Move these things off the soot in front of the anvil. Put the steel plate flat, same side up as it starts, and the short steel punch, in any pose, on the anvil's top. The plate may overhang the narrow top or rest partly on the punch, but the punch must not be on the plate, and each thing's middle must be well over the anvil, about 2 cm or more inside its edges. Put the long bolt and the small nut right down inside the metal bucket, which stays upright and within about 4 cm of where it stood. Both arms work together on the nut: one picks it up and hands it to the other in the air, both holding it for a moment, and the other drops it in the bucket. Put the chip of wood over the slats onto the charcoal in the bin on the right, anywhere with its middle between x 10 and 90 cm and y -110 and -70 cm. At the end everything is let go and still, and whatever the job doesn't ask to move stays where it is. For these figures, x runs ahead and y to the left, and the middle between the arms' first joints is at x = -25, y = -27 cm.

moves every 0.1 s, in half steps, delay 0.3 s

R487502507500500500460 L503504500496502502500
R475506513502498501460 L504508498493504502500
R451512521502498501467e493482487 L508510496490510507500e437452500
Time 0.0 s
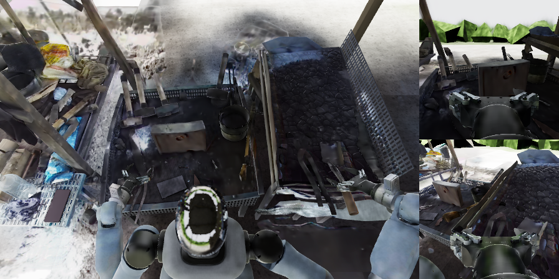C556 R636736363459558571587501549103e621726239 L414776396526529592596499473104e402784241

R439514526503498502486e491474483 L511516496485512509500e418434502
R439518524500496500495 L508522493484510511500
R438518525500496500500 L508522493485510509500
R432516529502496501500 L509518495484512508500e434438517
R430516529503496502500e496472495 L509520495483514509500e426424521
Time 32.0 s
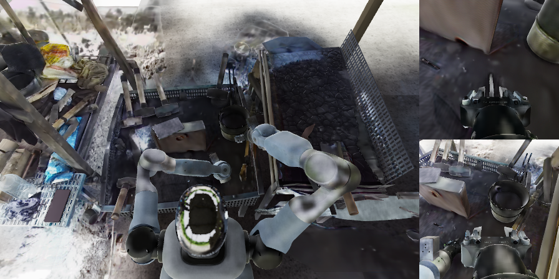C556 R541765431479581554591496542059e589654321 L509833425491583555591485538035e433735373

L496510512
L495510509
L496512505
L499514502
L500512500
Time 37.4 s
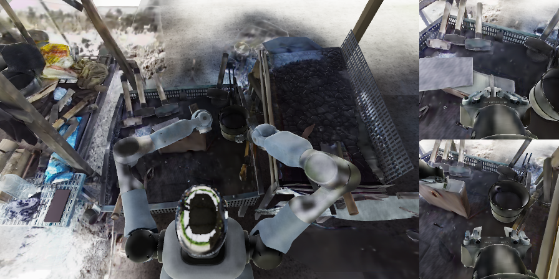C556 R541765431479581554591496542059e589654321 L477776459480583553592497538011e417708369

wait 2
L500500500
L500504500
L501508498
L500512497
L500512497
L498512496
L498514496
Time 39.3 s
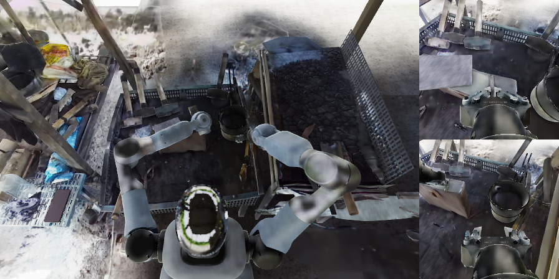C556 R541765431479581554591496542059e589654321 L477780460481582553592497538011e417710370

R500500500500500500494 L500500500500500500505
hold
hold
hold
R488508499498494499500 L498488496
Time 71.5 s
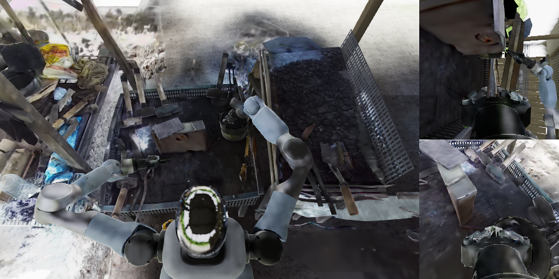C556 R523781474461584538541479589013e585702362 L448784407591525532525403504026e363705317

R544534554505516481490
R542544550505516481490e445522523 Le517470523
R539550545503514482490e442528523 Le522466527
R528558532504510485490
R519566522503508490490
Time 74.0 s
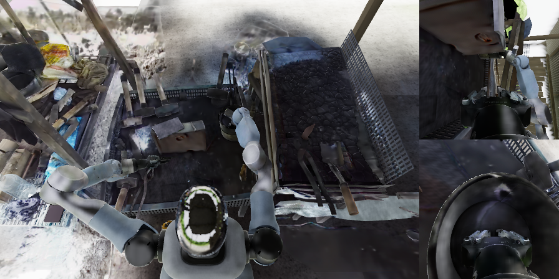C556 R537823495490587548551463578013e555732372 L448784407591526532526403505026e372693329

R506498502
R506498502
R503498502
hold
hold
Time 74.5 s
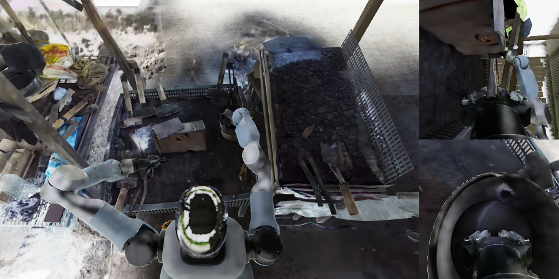C556 R537823495490587547550463578013e554732372 L448784407591526532526403505026e372692329

hold
hold
hold
hold
R500500500500500500514
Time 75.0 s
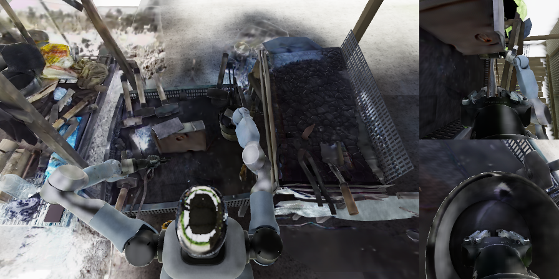C556 R537823495490587548551463578013e554732372 L448784407591526532526403505026e372692329

R500500500500500500514
R500500500500500500512
hold
hold
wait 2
R501490498
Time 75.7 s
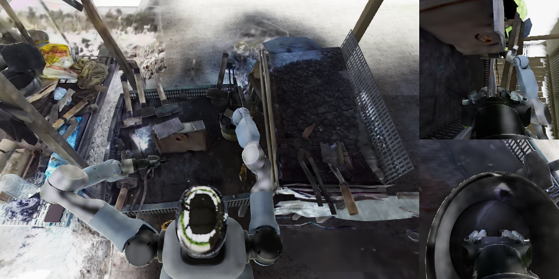C556 R537823495490587548550463578025e555732372 L448784407591526532526403505026e372692329

R501478496
R505450494
R502428491
R497414490
R495410486
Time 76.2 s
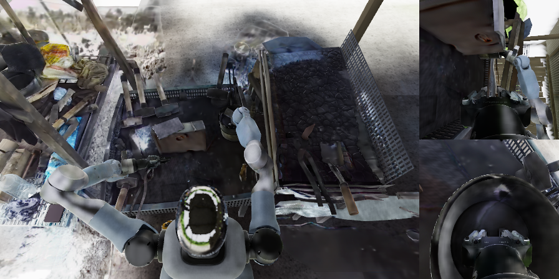C556 R537820494491588547550463578025e557728372 L448784407591526532526403505026e372692329

R499412479
R501412476
R503416467
R502416461
R503418457
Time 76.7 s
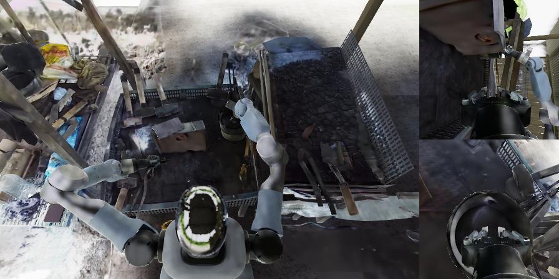C556 R539797490491588547550463578025e570709369 L448784407591526532526403505026e372692329

R501420456
R498452473
R496484492e502478491
R498502496e494488498
hold
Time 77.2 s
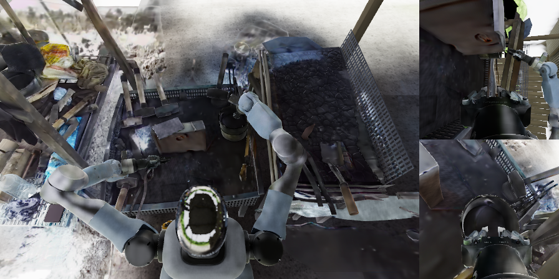C556 R540779482491587548550463578025e579695363 L448784407591526532526403505026e372692329

hold
hold
hold
hold
hold
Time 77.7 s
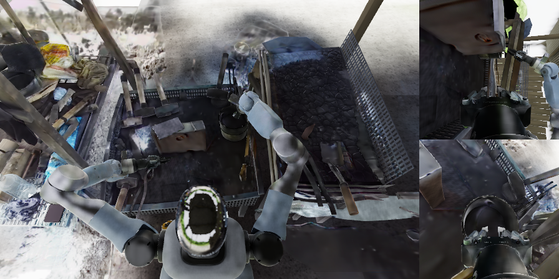C556 R540778481490588547550463578025e579693362 L448784407591526532526403505026e372692329

hold
hold
hold
hold
hold
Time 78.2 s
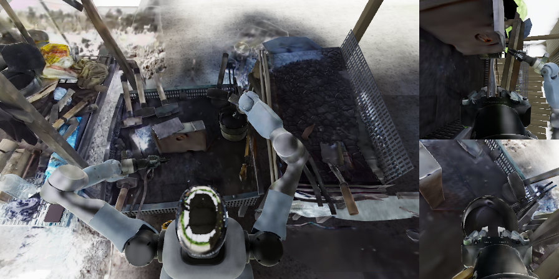C556 R540778481490587548550463578025e579693362 L448784407591526532526403505026e372692329

hold
hold
hold
hold
hold
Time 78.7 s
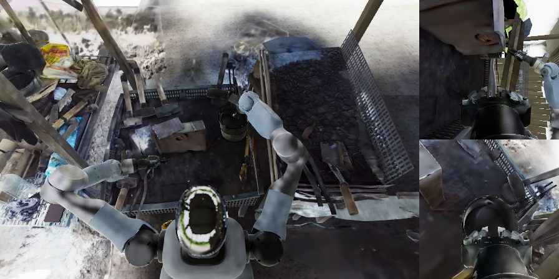C556 R540778481490587548550463578025e579693362 L448784407591526532526403505026e372692329

done
